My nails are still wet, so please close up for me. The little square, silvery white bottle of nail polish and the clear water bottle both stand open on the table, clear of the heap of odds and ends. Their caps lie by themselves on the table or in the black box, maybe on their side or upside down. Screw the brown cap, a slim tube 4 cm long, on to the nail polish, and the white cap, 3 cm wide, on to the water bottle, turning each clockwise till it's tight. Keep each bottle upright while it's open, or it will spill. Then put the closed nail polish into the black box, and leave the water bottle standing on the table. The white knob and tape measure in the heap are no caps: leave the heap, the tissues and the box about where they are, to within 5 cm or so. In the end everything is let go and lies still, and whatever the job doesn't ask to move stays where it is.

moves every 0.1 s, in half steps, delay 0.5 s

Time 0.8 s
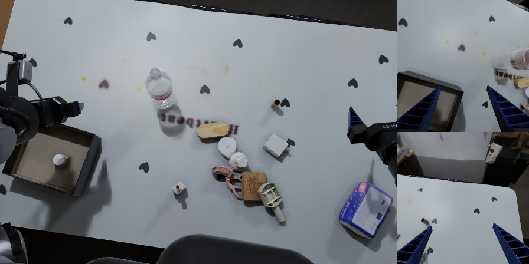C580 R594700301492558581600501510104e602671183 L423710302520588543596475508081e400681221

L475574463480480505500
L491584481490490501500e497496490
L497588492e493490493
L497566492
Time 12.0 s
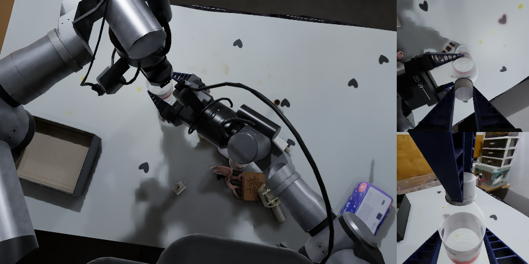C580 R472722321422521559560501580063e564685228 L475704320501600500440500580030e421634277

L498510500
L496510501
L496510501
L498510500
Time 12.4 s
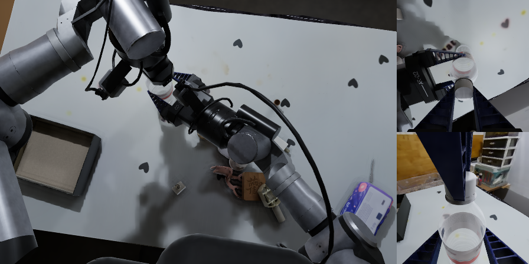C580 R472722321422521559560501580063e564685228 L475704320501600500432501574030e421633277

L498510500
L496510501
L496510501
L498510500
L498510500
L498512500
L496512501500522502490
L496512501500542502490
L496510501500566502490
L498510500500586502490
L498508500500572502490
L498506502500552502490
L498506500500526502490
L498506500500506500490
L498506500
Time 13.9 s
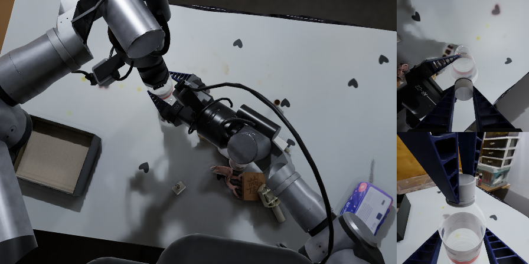C580 R471722321422521559560500580063e564685228 L475704320501600500458500591030e421633277

L498506500
L498506500
L498506500
L498506500
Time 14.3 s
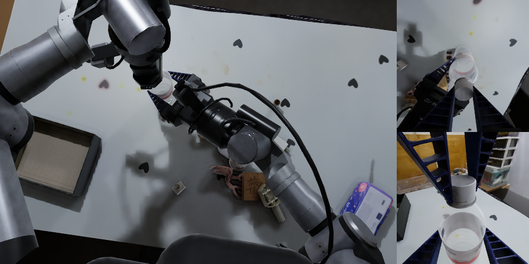C580 R472722321422521559560500580063e564685228 L475705320501600500497500600030e422633278

L498506500
L498506500
L498506500
L498506500
L498506500
L498506500
L498506500500518502490
L498506500500536502490
L498506500498558502490
L498506500498576502490
L498506500500580500490
L498506500500580500490
L498506500500582502490
L498506500500582502490
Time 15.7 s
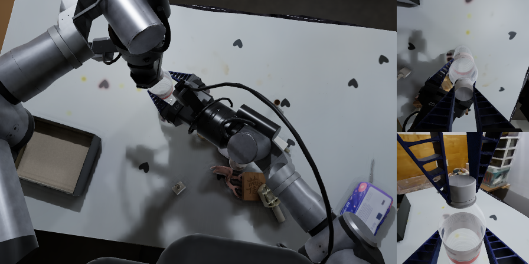C580 R472722321422521559560500580063e564685228 L475705320501600500518499598030e422633278

L498504500500564502490
L498504500500546502490
L498504500500524502490
L498504500500506502490
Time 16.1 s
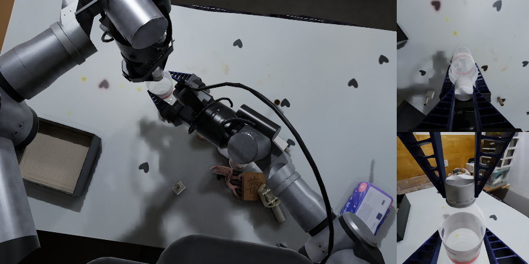C580 R472722321422521559560500580063e564685228 L475705320501600500565499576030e424633278

hold
hold
hold
hold
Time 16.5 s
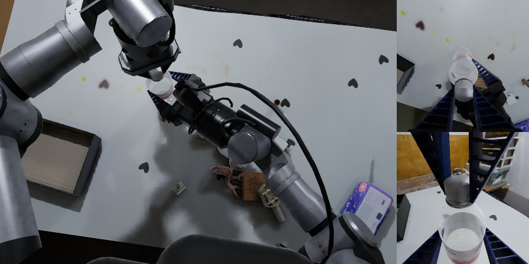C580 R472722321422521559560500580063e564685228 L474705320501600500593499536030e426632279

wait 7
R500500500500498500535 L498502500500500500516
R500500500500498500535 L498502500500500500516
R500500500500500500529 L500504500500502502514
R500500502500502500510
hold
hold
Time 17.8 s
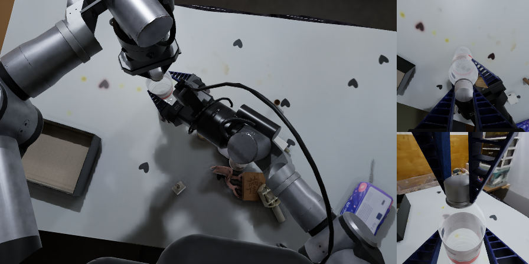C580 R472722321422521559560500580063e564685228 L474705320501600500594499535029e426632279

hold
R511496492 L500486500
R520494485 L500476500
R542492470 L502454500500496498500
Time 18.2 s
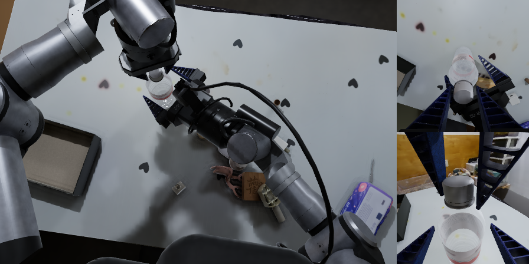C580 R471722321422521559560501580095e564685228 L474706320500600500594500534044e426633279

R557486456 L503438495499494496500
R576490453498502498500 L514448482496476488500
R587492454495506497500e582482451 L524470467492458483500
R615508466491514491486e572488434 L530492452487446478500e449496483
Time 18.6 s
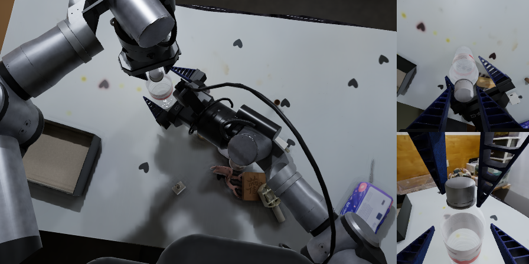C580 R472721320421521558560500580096e567685227 L474704320500600500594500534044e426632279

R627520473486520488486 L535500447486438474500e436504476
R640526479484524488481 L531504443482436474500
R643524481484524488488 L534504439480438474500
R645526480484526486482 L534504441476440475500
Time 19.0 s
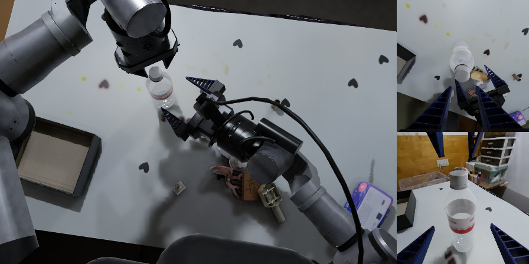C580 R486720313423523559561501579096e579684219 L476694317505600498588496547044e423628278

R643526481486526486488 L536504439472442475500
R642526479486526486483 L532502439468440476500
R644526478484526486488 L534502439467442476500
R620530490486522488486 L532504439463444477500e458526461
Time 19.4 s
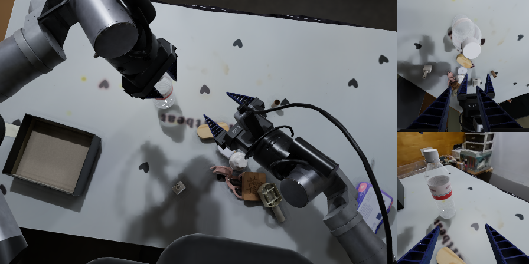C580 R512724307434535566571503570076e590682205 L483694307526596494555490583044e411629274

R595536503490518489492 L534502437459446477500e460528461
R545546522495512495495 L532502441459450477500
R511554537498506498500 L531502443459454477500
R488540534 L520502457470466486500
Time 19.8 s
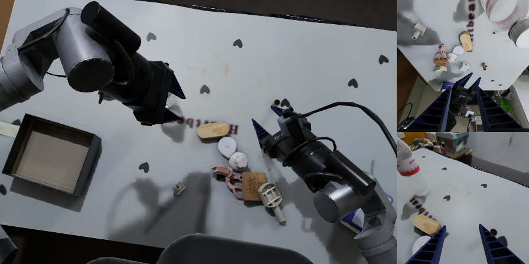C580 R541730303450549572583502556055e597678193 L491694296546588491512504599044e401632267

R493528521 L514502470481480491500
R495512511 L508500485493492495500
R499506504 L501502494
R500502502
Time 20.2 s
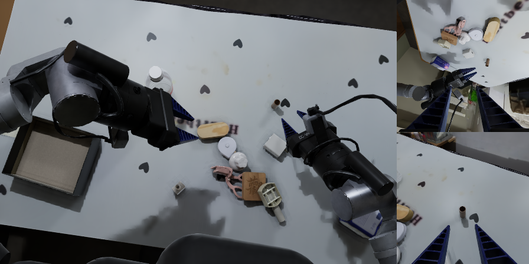C580 R556736304461556574588500547044e599676191 L497694286562577489479530593044e394636260

R498500500
hold
hold
hold
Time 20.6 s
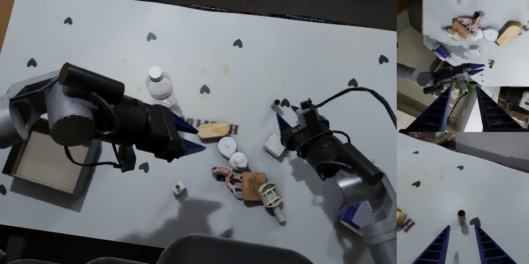C580 R554742309461556574589501546044e596679197 L500694280570570489467545583044e390637256

hold
R495508507
R490516514
R483526524
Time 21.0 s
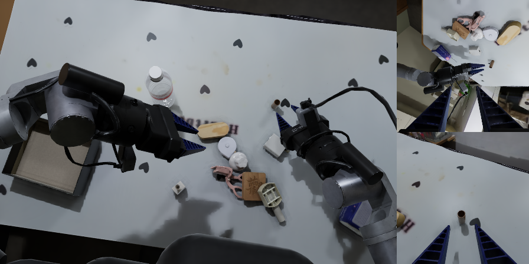C580 R554742309461555574589501546044e596679197 L500694280570570489467545583044e390637256

R480532533
R484526528
R491518519
R496510513
R497506508
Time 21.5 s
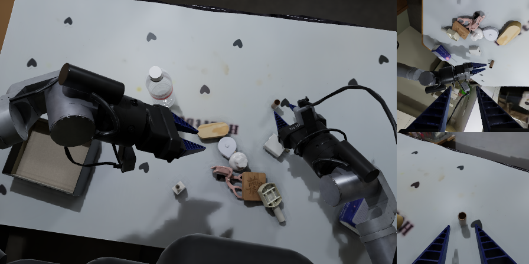C580 R553743310461555574589501546044e595680198 L500694280570570489467545583044e390637256

R499502504500500500460
R498502500500500500460
R500502500500500500470
R500500500500500498484
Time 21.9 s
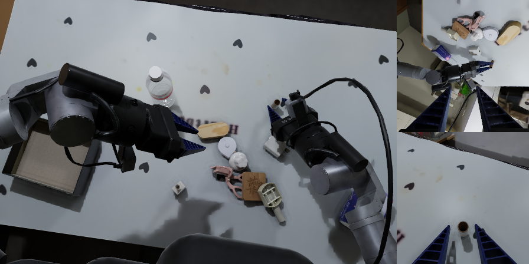C580 R550749316461555574589501546044e591682205 L500694280570570489467545583044e390637256

R500500500500500498484
R500502500500500500484
hold
hold
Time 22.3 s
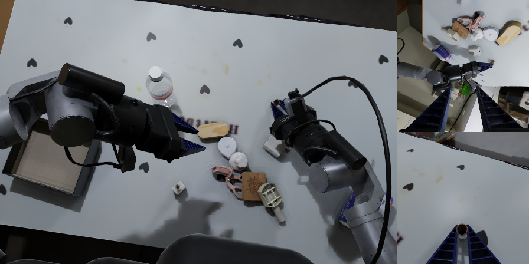C580 R549749317461555574589501546017e590682206 L500694280570570489467545583044e390637256

hold
hold
R502484498
R503470495
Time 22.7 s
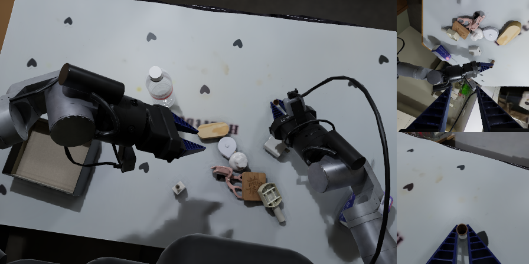C580 R549749317461555574589501546016e590682206 L500694280570570489467545583044e390637256

R505432493500502502490
R507406489
R496402486494504513490
R487418482487506524490
R475442477477512541490
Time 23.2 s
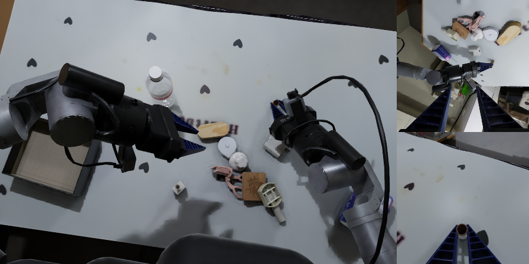C580 R549749316461556573589500546016e590682205 L500694280570570489467545583044e390637256

R468462472469516553490
R468476470463518557490
R468478470463520557490
R468480470459520556490
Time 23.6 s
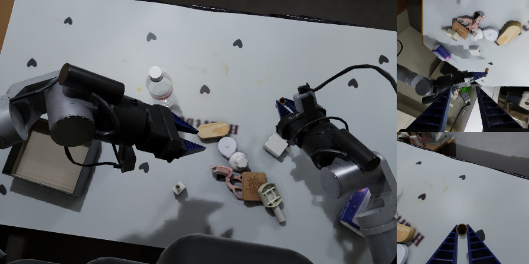C580 R550734313461557572590506544016e594680201 L500694280570570489467545583044e390637256

R464480471457518556490
R466478472457516552490
R464478473454516551490
R464478473450516549490
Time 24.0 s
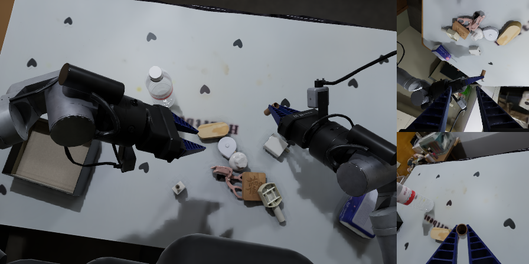C580 R542724307446555564582551526016e596679201 L500694280570570489467545583044e390637256

R464478473448514549490
R464478473448512547490e483512508
R464478473445512544490e481514507
R464476473445510542490
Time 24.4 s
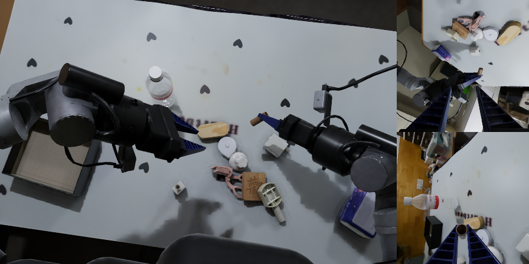C580 R535721300434550555560580499016e595680200 L500694280570570489467545583044e390637256

R464476473443508540490
R464480471441508538490
R459480469438506537490
R459480467438504533490
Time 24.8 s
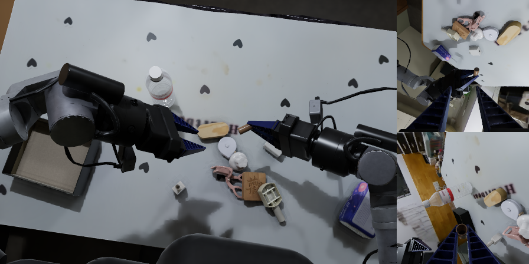C580 R526716293421543543523587456016e592681202 L500694280570570489467545583044e390637256

R461478469438502533490
R464480471440500530490
R464482473440500530490
R473486479457502522490
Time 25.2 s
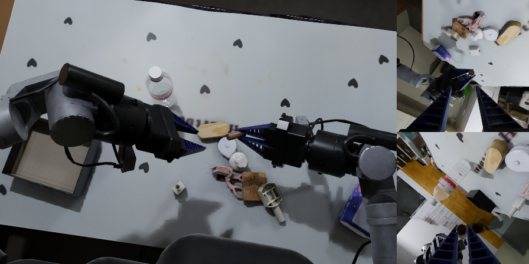C580 R520712288413536533499567425016e590683203 L500694280570570489467545583044e390637256

R482492486474500514490
R493494495489500506490
R496496499
hold
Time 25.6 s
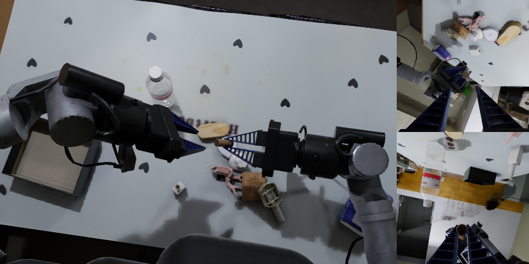C580 R512707281405525519486518403016e588684205 L500694280570570489467545583044e390637256

hold
hold
hold
hold
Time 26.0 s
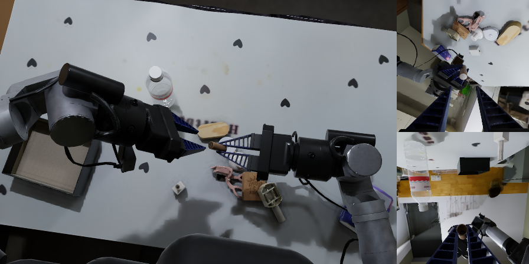C580 R509706278403520515485500401016e587684205 L500694280570570489467545583044e390637256

hold
L506508497
L512516496
L525526493
L533534491500498498500
L529530492
L522522495
L514514500
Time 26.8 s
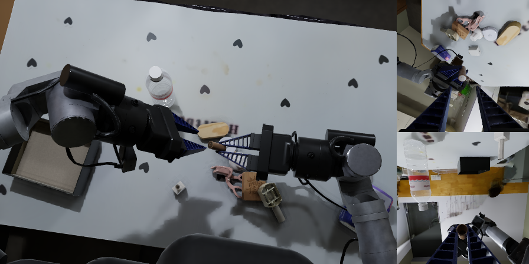C580 R508706278403520515485500401016e587684205 L501695280570571490467545583044e391638256

L510508501
L504504501500500500460
L500502502500500500460
L500500502500500500470
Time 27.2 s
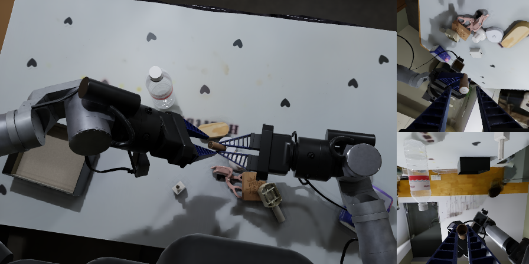C580 R508706278403520515485500401016e587684205 L506701278571570490467546583044e394642259

L500500500500500500485
L500500500500500500485
L500500502500500500485
R500500500500500500527
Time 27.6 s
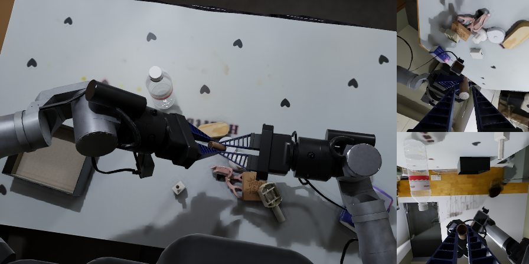C580 R508706278403520515485500401016e587684205 L508702278571570490467546582023e395644259

R500500500500500500527
R500500500500500500522
R500500500500500500505
hold
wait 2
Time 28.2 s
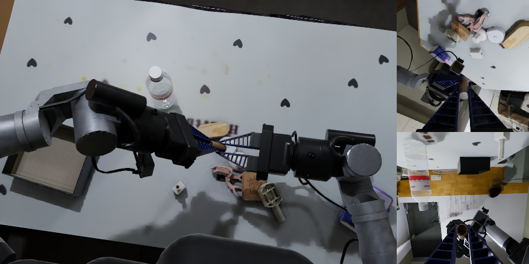C580 R508706278403520515485500401029e587684205 L508702278571570490467546582016e395644259

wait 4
R512498498
R524496497
R547494492 L486488500
R565492487500502498500 L470476500500502502490
R573502476498502488509 L455502482511510525490
R572510464498500482509 L448534459522518545490
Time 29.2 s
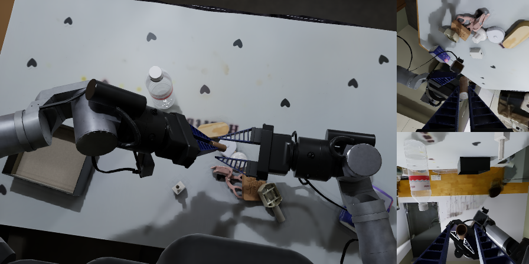C580 R508706278403520515485500401042e587684205 L508702278571570490467546582016e395644259

R561512461498500484511 L449550438526528557490
R554512466498500486506 L449560434525532563490
R530506482499500492500 L452562432521534564490
R510500497 L451562434517534562490
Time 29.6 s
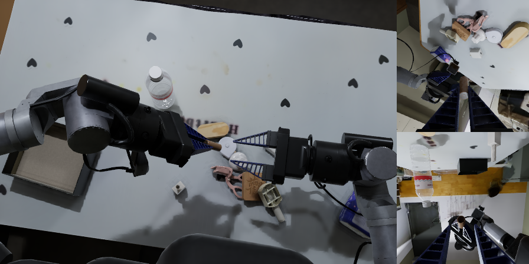C580 R518705276404522515484500401044e592681202 L504701278568573490466543584016e394641259

L463558452510526545490e589546534
L478556471506516527490e560550512
L488546485502506514490
L495532493
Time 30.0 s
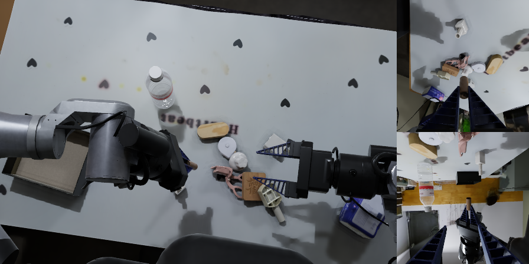C580 R530707269407532515484500401055e598677196 L492712267530595495470514594016e403639267

L498516500
L498506498
hold
hold
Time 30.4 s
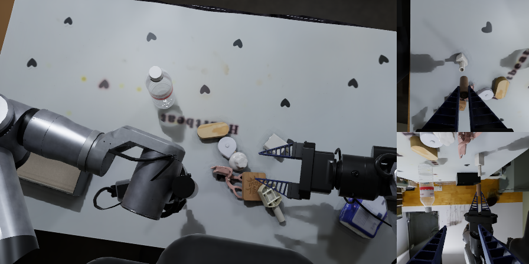C580 R531707269407533515485500401055e599676195 L486723258502600500484500599016e419646274

L500506498
L499512496
L497518494
L497522494
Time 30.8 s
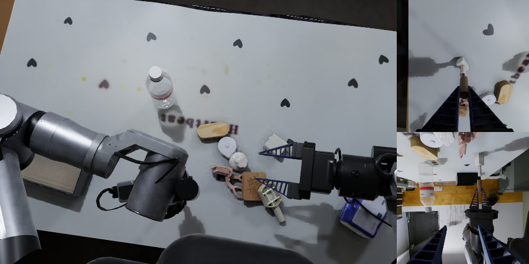C580 R531707269407533515484500401055e599676195 L486726258500600500484500599016e420648274

L497528496
L500532498
L500540498
L500544498
L497534496
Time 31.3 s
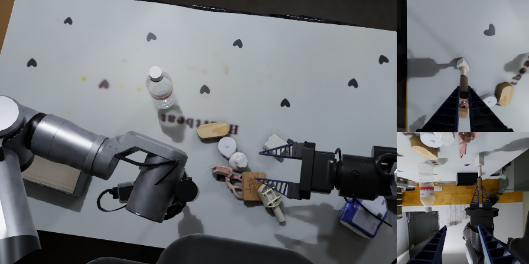C580 R531707269407533515484500401055e599676195 L485729258500600500484500599016e420649273

L497524496e496522488
L500514498e497518490
L500510498
L498510498500516500490
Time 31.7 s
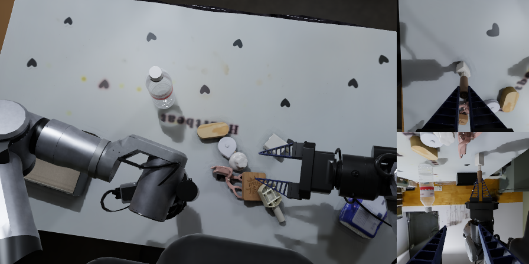C580 R531707269407533515484500401055e599676195 L486736258500600501484500599016e420653272

L496510499498534500490
L494510501498558502490
L492510501501576504490
L490508501500564502490e503494504
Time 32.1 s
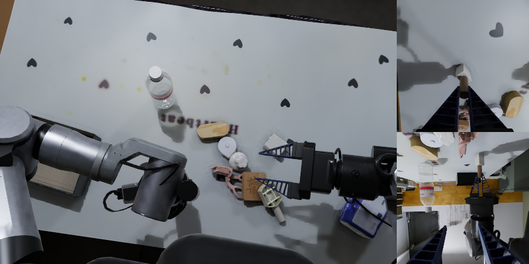C580 R531707269407533515484500401055e599676195 L486739258501600501485500599016e420656271

L490508501498546502490e498500498
L492508499498520502490
L490508499
L490508499
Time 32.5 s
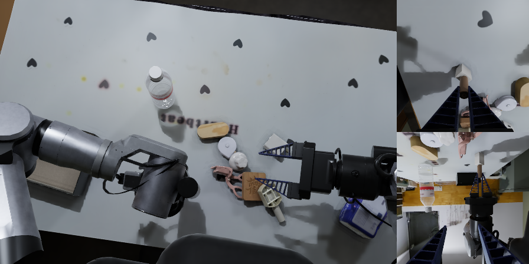C580 R531707269407533515484500401055e599676195 L487739258502600500511500599016e420654272

L492508499
L492508499
L490508497
L490508497
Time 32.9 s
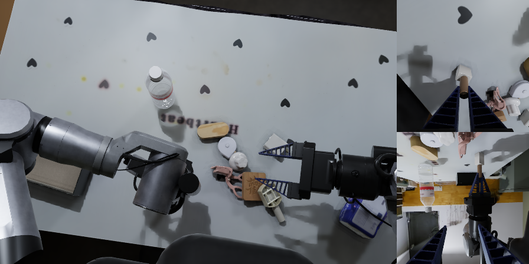C580 R531707269407533515484500401055e599676195 L487739258502600500545499589016e421652273

L492508497
L490508497
L490508497
L490508497
L490508497
L490508497
L492508497499520504490
L492508499501540504490
L492508501501566504490
L492508501500586502490
L492508501500590502490e511494507
L494508501501590504490e513500504
L494506501499570504490
L494506501498552502490
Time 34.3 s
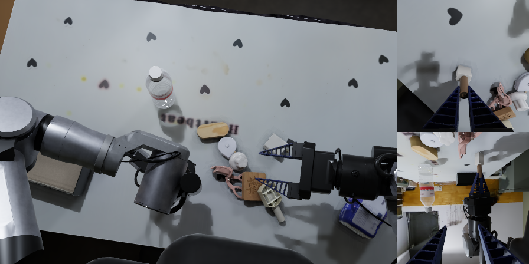C580 R531707269407533515484500401055e599676195 L487739258502600500558499581016e422651273

L494504501500526502490
L496504501
L496504501
L496504501
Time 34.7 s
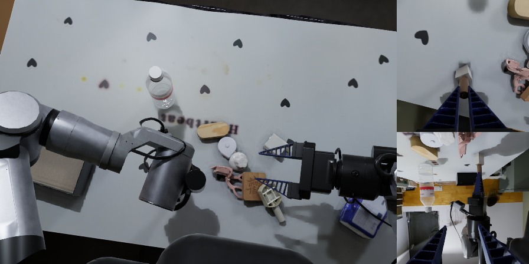C580 R531707269407533515484500401055e599676195 L487740258501600500598499522016e425648275

L496504501
L496504499
L496504499
L496504501
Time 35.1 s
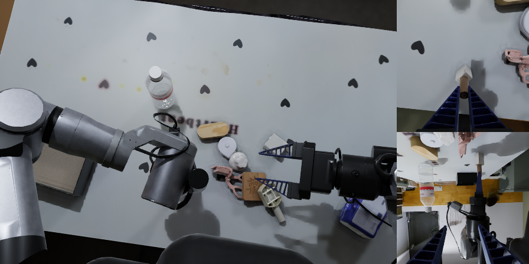C580 R531707269407533515484500401055e599676195 L486740259501600500600499505016e427647276

L496504501
L496504501
L496504499
L496504499
L496504501
L496504501500514500490
L498504500500528500490
L498504500500546502490
L498504500500560502490
L498504498500550502490
L498504498500536502490e506504499
L498494498500518500490e498504498
L498486498
L498462500
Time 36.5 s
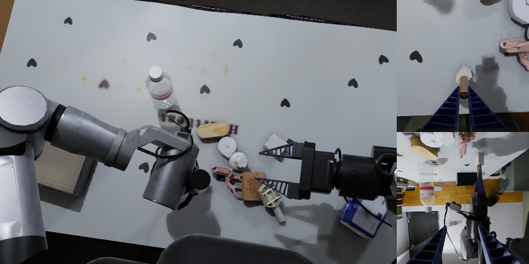C580 R531707269407533515484500401055e599676195 L487740259501600500597499478016e428646277

L500444502
L505432503
L504430501
L524430511500488500490
